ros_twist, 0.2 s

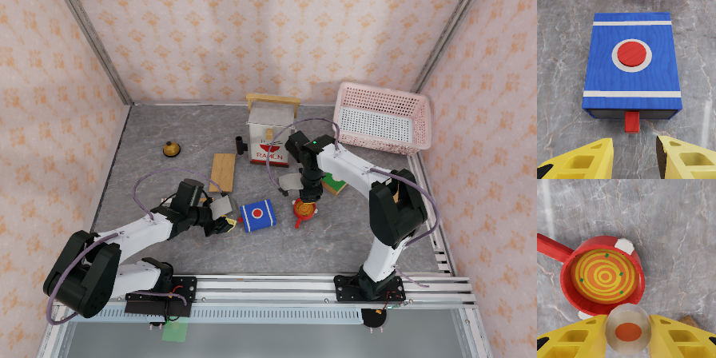R 273 -129 95, 1 0 -100, 100 9 1, 26. L 203 111 63, 23 -71 -66, -95 -31 1, 27. Camera -165 -1 939, 50 -1 -86, 0 -100 1

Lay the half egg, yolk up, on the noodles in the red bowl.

right_twist: {linear: {x: -0.004, y: 0.003, z: -0.026}, angular: {x: 0.00, y: 0.02, z: 0.02}}
right_gripper: {position: 0.021}
left_twist: {linear: {x: 0.000, y: 0.000, z: 0.000}, angular: {x: 0.00, y: 0.00, z: 0.00}}
left_gripper: {position: 0.028}
